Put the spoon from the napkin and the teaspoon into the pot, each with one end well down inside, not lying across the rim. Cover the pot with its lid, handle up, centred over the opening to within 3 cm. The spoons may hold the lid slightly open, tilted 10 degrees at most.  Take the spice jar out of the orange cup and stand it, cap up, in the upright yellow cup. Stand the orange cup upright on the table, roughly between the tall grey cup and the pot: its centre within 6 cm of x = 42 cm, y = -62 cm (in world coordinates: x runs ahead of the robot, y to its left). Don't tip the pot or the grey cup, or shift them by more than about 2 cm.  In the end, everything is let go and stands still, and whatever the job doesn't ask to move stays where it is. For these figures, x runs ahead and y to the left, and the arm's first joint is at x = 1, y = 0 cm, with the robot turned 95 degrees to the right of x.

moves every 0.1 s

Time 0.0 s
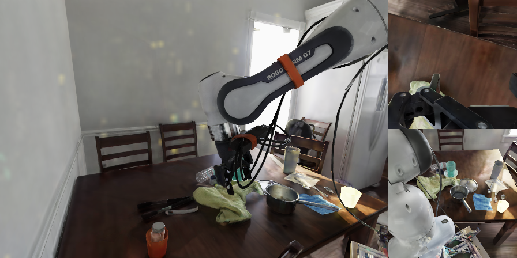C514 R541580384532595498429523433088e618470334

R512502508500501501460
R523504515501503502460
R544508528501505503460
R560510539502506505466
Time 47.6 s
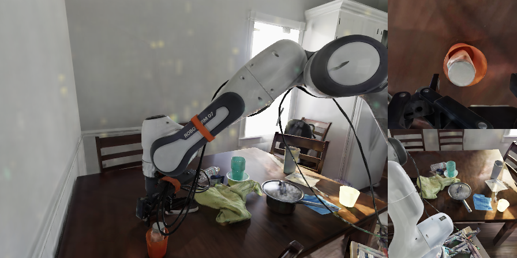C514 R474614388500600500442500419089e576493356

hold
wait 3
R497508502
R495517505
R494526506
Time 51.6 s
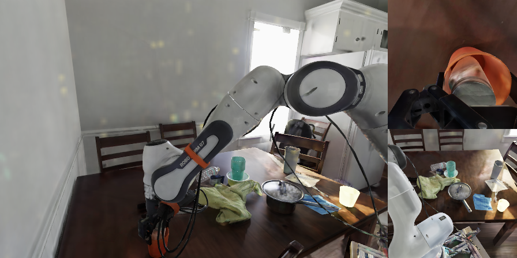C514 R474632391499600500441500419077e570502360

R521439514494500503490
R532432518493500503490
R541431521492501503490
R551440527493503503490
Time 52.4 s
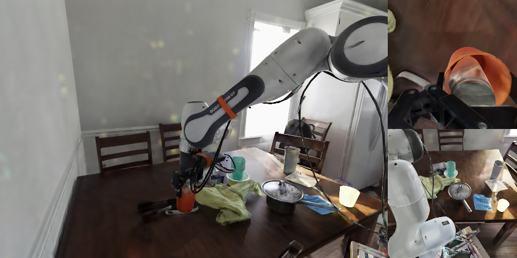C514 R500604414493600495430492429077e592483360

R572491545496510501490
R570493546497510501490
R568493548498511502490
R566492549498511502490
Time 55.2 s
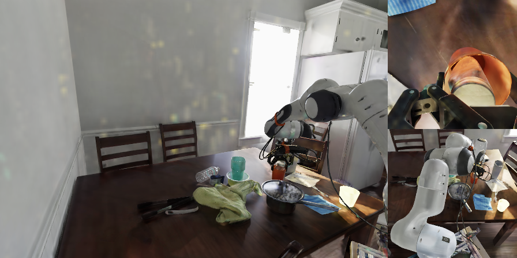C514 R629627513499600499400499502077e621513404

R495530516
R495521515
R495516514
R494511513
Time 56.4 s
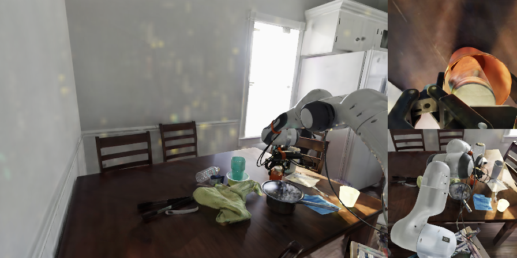C514 R628635518501600501400500501077e620521407

R499499497
R500499497
R500499497
R500499497
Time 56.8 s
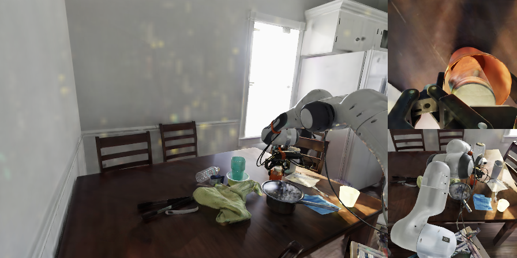C514 R628635517500600501400500501077e620521407

R501499498
R501499498
R501499498
R501499498
R501499498
R501499499499500500514
R501499499499500500512
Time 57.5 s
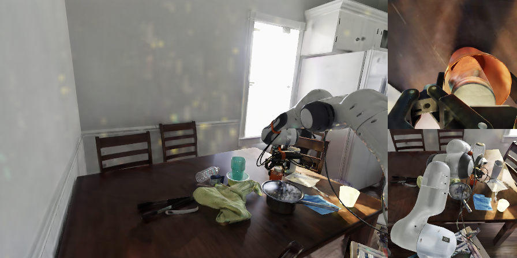C514 R628635517500600500400500501079e620521407

R501498499500500500512
R500498500500500500507
R500491500
R500484499
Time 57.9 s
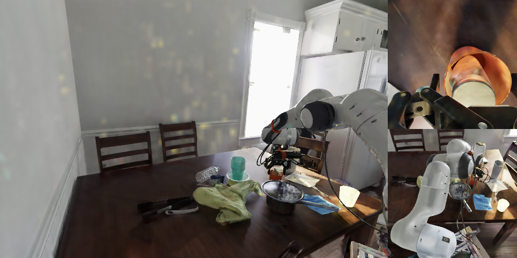C514 R628634517500600500400500501088e620521407

R501478499
R502474499
R506477498
R509482497
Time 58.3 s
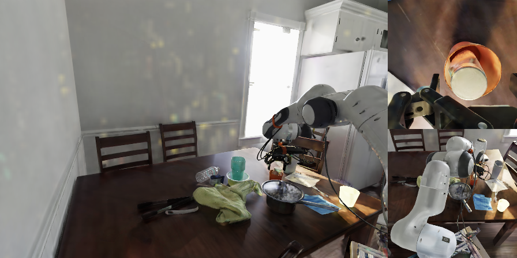C514 R628627518499600500400499502088e621518406

R509490497
R507497496
R505501496
R503502496
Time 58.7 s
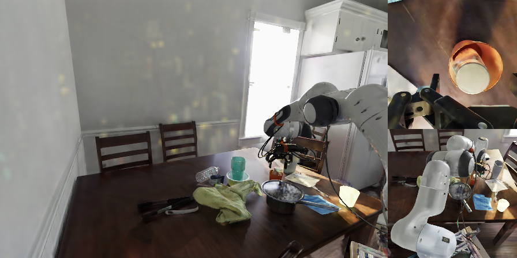C514 R629625518498600500400498502088e621516405

R503502496
R503502496
R503502497
R502502497
R501501498
hold
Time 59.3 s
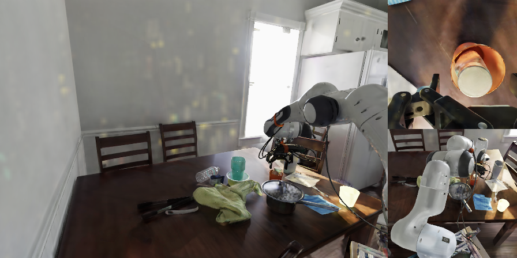C514 R630625517499600499400499501088e621516405

hold
hold
hold
hold
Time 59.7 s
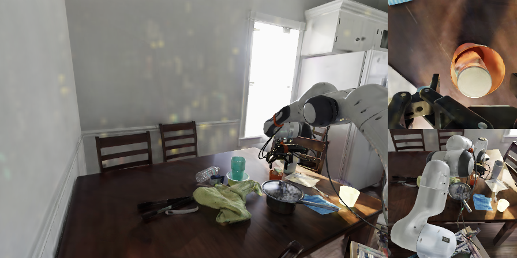C514 R630625517500600499400500501088e621516405

R500499500501500500460
R501499500501500500460
R501499501501500500460
R500500501501500500460
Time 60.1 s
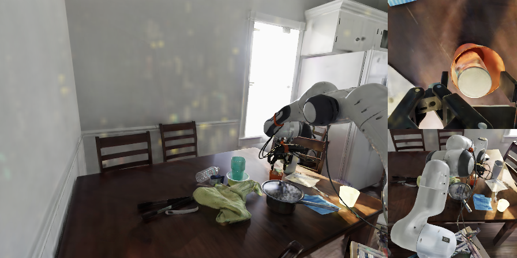C514 R630625517500600499400500501064e621516405

R500500501501500500460
R500500501500500500460
R500500501500500500460
R500500501500500500460
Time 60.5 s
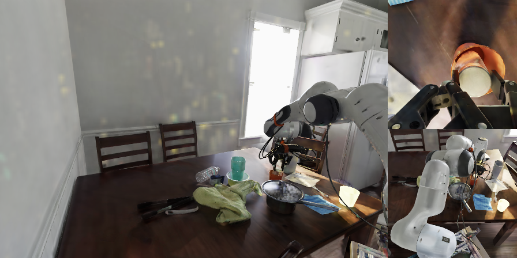C514 R630625517500600500400500501044e621515405

R499488501500500500460
R498476501500500500460
R497461501
R497449499
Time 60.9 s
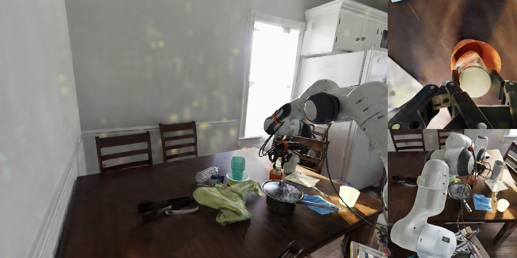C514 R629620518500600501400500500044e621513404

R500438494
R504432491
R517432483498503500490
R528436476498505500490
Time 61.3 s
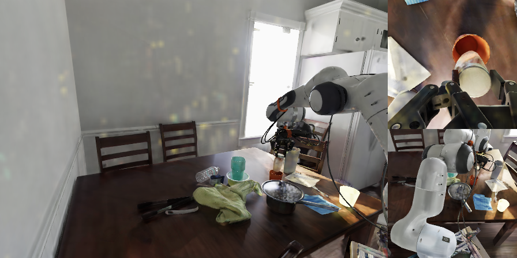C514 R632601517501600502400501501044e622505399

R546457463497508500490
R559478453497511501490
R567495445497512502490
R570504443498513502490
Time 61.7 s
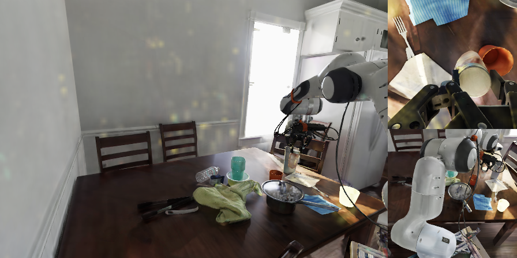C514 R650593505501600499401501511044e626495392

R569505445499512501490
R567504447500512501490
R565502449501512501490
R565501451502512501490
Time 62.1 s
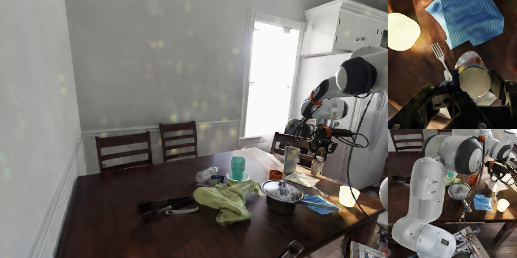C514 R674596489501600498403502524044e632489385

R565500453502512502490
R565500454502512502490
R558499460502511502490
R551499467502511502490
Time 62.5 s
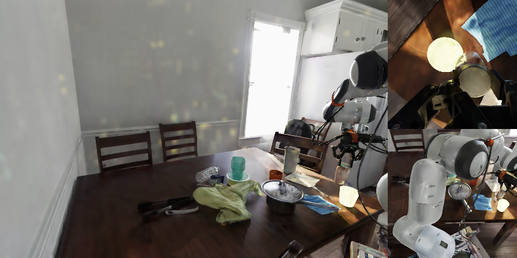C514 R695598474501600496407502536044e638486380

R536498479503508502490
R525497488503506501490
R512496498503504501490
R503495504503502501490
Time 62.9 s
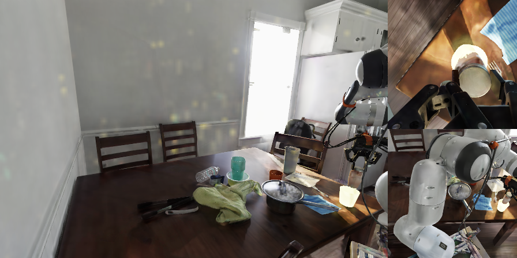C514 R704599467501600496409502541044e641485379

R500494508503501501490
R499493509503501501490
R499493509503501501490
R499493509503501501490
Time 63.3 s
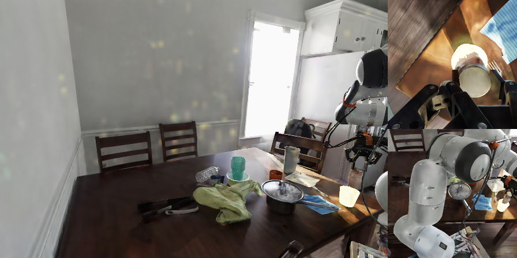C514 R704599467501600497409502541044e641485379

R499494508
R500496506
R500498504
R501500503
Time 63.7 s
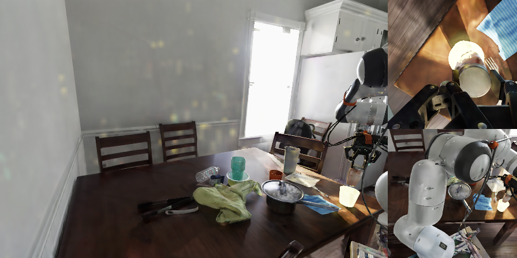C514 R703597469500600499409500542044e640484378

R501500502
R502501502
R502501502
R502501501
R502502501
R502502500
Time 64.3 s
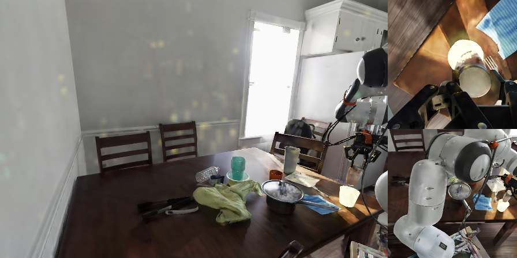C514 R703597469500600499409500542044e641484378

R502502500
R501502500
hold
hold
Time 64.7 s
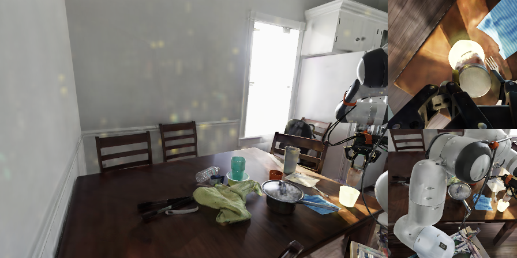C514 R704597469500600499409500542044e641485378

hold
hold
hold
R500507504
R501515508
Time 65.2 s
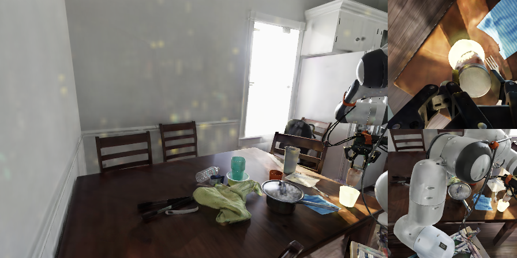C514 R703598469500600499409500542044e641485379

R501527508
R502537506
R503543504
R503544503
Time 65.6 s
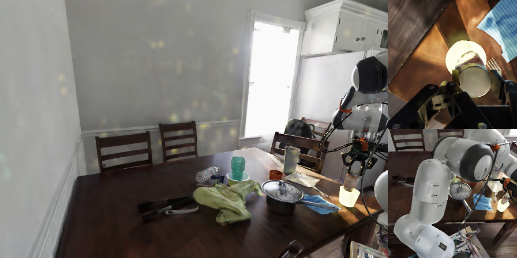C514 R703608471499600498409500542044e642489384

R503543502
R503540502
R502532501
R502525501
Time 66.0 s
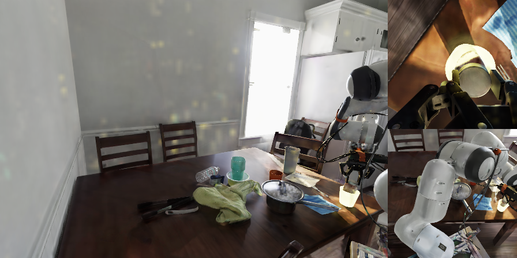C514 R703620471499600498409500542044e643494389

R502518501
R501514502
R501508502
R502504502
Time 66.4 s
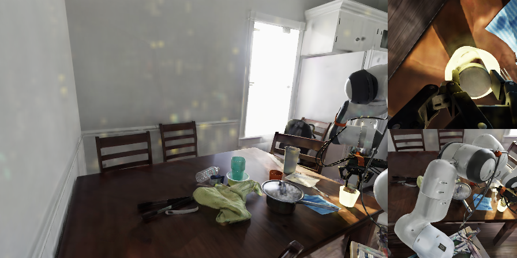C514 R703625471499600498409500542044e644496391

R502501502
R502499502
R501499501
hold
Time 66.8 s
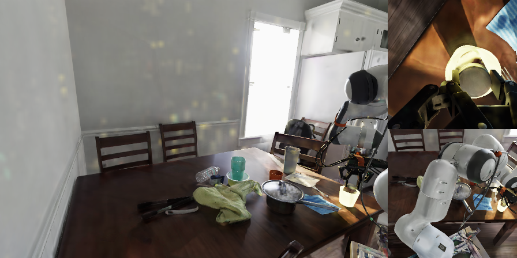C514 R704625471500600498409500542044e644496391

hold
hold
hold
R499500498
